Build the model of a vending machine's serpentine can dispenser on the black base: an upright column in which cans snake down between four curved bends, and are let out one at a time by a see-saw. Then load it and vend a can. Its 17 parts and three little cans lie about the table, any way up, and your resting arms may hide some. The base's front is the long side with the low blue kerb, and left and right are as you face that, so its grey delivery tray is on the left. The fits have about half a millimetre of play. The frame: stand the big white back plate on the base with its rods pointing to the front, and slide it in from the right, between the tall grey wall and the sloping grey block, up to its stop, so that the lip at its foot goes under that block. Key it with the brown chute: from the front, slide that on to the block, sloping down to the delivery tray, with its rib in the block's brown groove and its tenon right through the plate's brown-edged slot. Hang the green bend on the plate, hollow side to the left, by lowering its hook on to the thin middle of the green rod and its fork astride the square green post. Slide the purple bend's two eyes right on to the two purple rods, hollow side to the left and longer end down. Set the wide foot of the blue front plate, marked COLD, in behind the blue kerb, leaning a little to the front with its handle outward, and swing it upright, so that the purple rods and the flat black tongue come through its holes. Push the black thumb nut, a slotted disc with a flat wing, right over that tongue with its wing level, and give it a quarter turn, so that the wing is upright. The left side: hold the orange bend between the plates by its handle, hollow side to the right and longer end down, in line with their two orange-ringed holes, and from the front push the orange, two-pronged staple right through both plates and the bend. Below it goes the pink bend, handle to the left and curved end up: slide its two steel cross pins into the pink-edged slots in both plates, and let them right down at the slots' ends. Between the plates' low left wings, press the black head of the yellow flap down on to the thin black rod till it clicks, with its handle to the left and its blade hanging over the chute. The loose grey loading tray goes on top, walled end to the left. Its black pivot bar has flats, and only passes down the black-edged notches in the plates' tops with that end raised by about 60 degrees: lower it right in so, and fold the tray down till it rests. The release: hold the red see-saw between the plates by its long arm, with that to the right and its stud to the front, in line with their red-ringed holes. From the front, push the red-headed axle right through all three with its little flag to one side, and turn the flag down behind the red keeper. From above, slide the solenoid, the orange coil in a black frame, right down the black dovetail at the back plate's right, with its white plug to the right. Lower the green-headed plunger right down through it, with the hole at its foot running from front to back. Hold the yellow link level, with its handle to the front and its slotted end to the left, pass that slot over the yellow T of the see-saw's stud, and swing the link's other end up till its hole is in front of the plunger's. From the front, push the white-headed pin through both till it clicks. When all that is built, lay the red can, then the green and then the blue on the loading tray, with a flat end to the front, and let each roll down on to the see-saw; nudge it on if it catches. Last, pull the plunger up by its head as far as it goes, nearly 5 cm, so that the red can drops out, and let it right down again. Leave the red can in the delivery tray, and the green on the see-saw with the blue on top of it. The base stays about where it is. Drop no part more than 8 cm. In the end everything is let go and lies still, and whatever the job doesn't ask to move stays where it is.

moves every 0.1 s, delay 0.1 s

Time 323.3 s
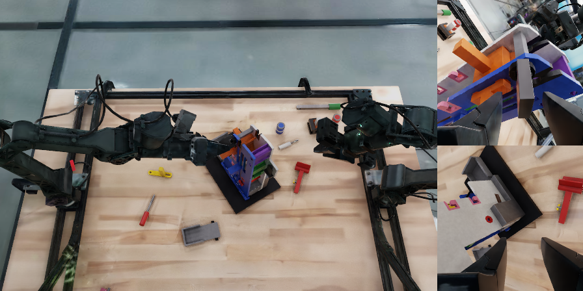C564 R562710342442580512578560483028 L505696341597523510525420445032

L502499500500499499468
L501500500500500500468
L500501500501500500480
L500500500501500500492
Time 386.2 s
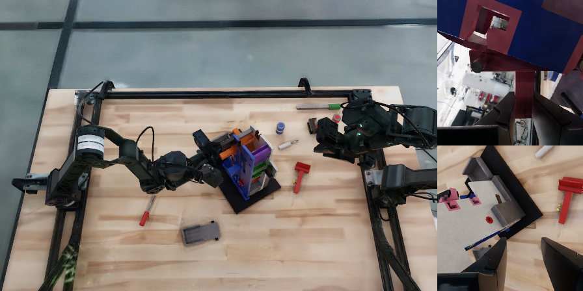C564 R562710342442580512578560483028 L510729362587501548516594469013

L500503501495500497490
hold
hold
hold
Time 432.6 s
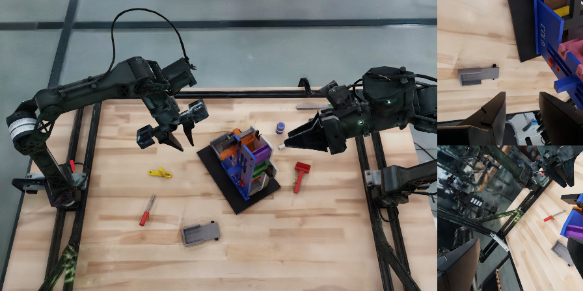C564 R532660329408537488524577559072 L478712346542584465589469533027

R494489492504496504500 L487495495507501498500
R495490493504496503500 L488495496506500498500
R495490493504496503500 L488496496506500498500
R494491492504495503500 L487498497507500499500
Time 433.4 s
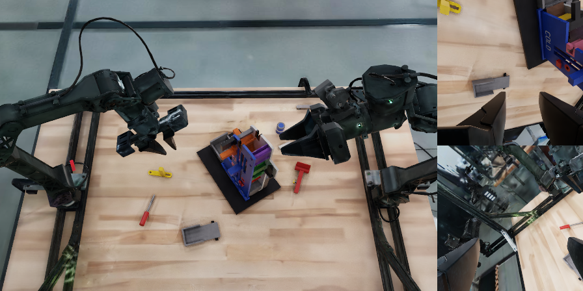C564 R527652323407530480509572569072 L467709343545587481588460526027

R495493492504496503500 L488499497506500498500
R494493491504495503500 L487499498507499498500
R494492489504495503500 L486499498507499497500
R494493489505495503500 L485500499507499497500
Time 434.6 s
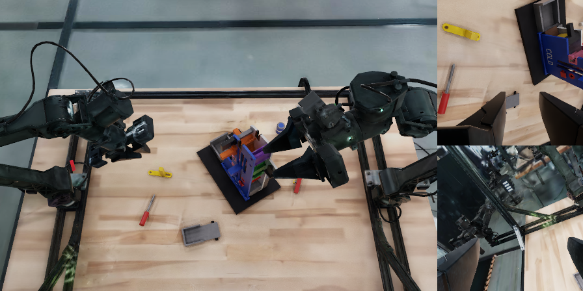C564 R519646311409526467487558581072 L451709342554584505583446517027

R495502493503497500500 L494501500503499498500
R493506492504497499500 L493501502503499498500
R491508490504496499500 L492503501504499498500
R490508491504496499500 L492502501504499497500
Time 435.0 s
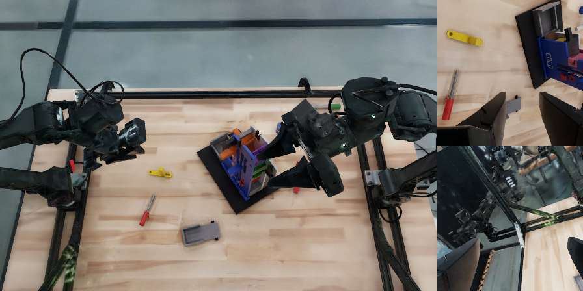C564 R516648308411528464483554583072 L448709342556582510581443515027

R491508491504496499500 L492502501504499497500
R491508490505496499500 L492502502504499497500
R492506491504497499500 L493502501503499498500
R492508494503498499500 L496501501
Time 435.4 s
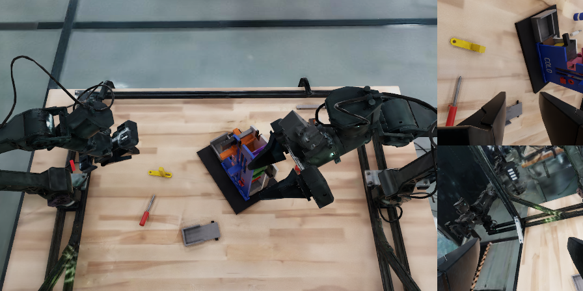C564 R513651304413531461479549585072 L445710343559580515579439513027

R492511495503498498500
R492513495504499498500
R492512495504499498500
R492513496503499497500
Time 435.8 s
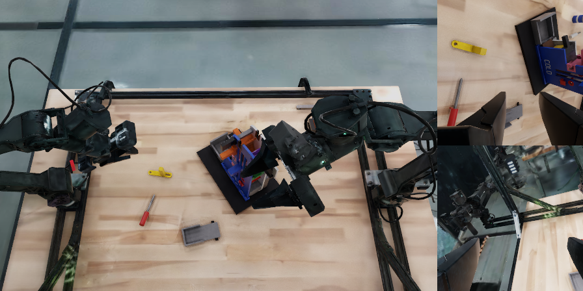C564 R510655302415535460478546586072 L445710343559579516578439513027

R492512497503498497500
R493511496503498498500
R494509496502499499500
R495509497502500498500
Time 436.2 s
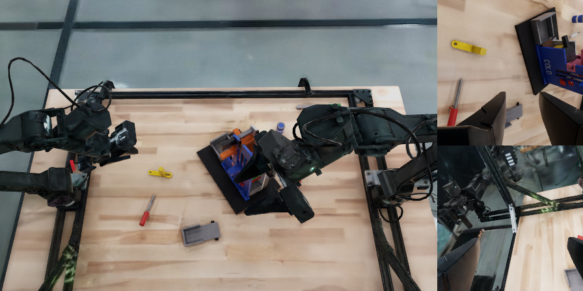C564 R507659301417539460478543588072 L445710343559579516578439513027

R495509499
R495509499502499498500
R496509499
R496507500502500499500
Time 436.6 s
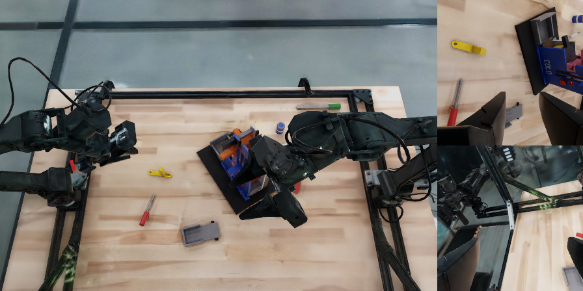C564 R505663300418542461479541589072 L445710343559579516578439513027

R496507500
R497506500502500499500
R498506499
R497505499501500498500
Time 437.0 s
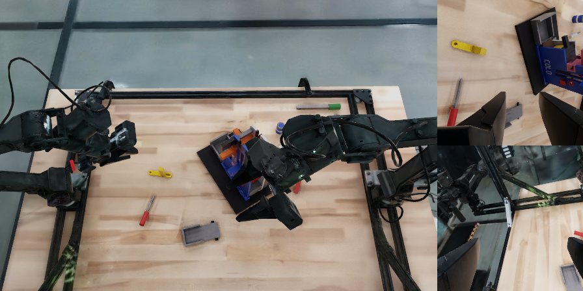C564 R504665300419544461479540589072 L445710343559579516578439513027

R497505499
R498504499
R498505500501500499500
R497504500
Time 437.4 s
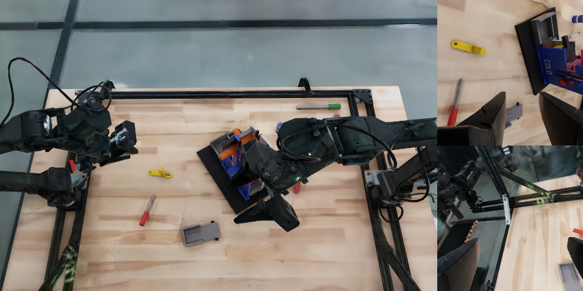C564 R503667300420546461479539590072 L445710343559579516578439513027

R497504499502500499500
R498505499
R498505500
R497505499501499499500
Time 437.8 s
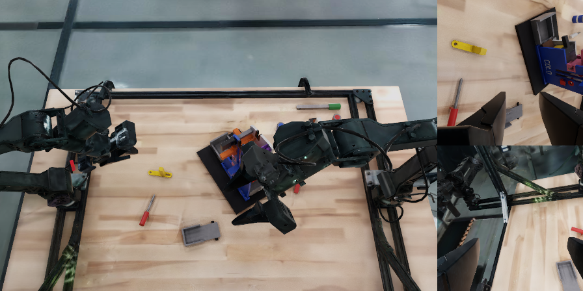C564 R502669300420547462480538590072 L445710343559579516578439513027

R497503500
R499502500
hold
hold
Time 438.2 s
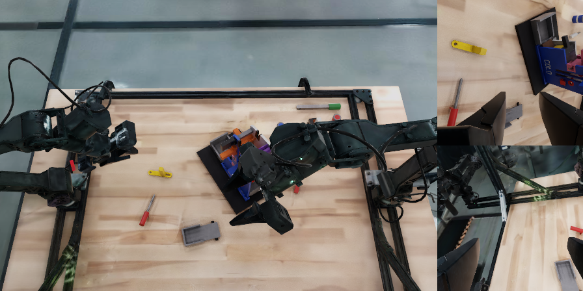C564 R501670300421548463480537591072 L445710343559579516578439513027

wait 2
R496508501502500498500
R485532502506500494500
R473561503511500488500
R468588506516499483500
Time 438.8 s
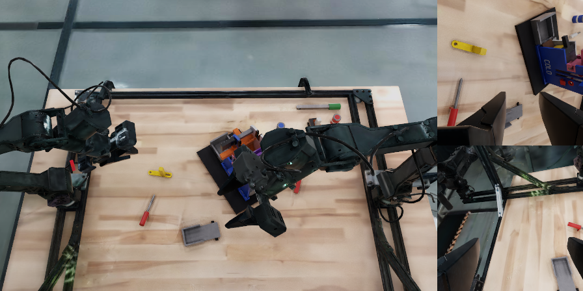C564 R498678300424554465481533592072 L445710343559579516578439513027

R470603508518498481500
R479608510519496480500
R488600512517495481500
R496581511513495485500
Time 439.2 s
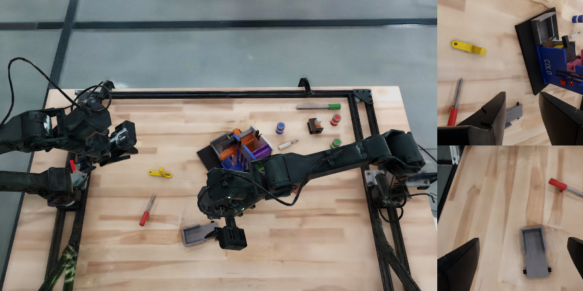C564 R489718304443579479483514598072 L445710343559579516578439513027

R500551507508497490500
R500521502504499496500
R499502500
hold
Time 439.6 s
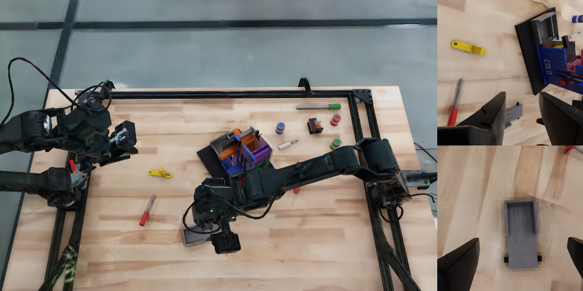C564 R489735307454587485481507598072 L445710343559579516578439513027

hold
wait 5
R501512501502499497500
R501520503503498496500
R501522504503498496500
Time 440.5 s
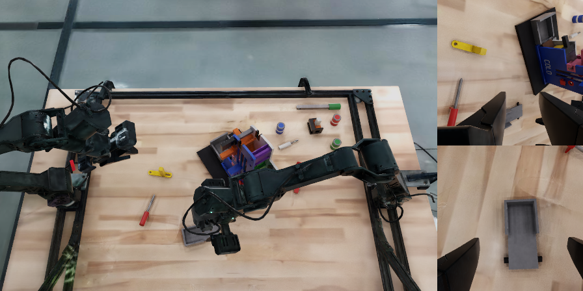C564 R489738307455588486480506598072 L445710343559579516578439513027

R501518503502499497500
R500512502502499498500
R499509501
R497507500
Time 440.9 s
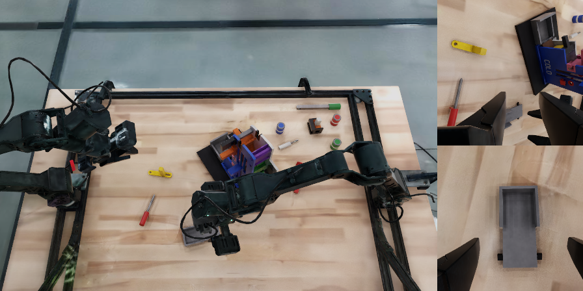C564 R489744308459590488478504598072 L445710343559579516578439513027

R498508500
R498507500501500499500
R498506500
R498505500
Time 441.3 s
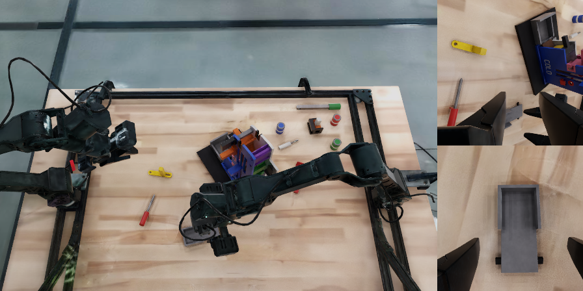C564 R488747308459591488478503597072 L445710343559579516578439513027

R499506500
R498505500
R499503500
hold
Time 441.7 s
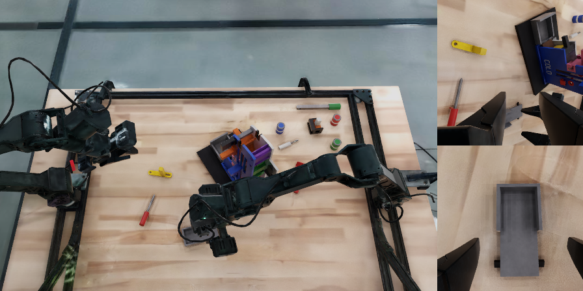C564 R488749308460591488478503597072 L445710343559579516578439513027

hold
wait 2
R495509499
R492517498
R492517497
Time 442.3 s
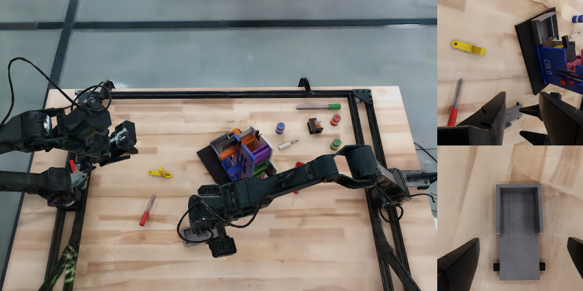C564 R487751308460591488478503597072 L445710343559579516578439513027

R493512498
R494510498
R495509499
R496508499
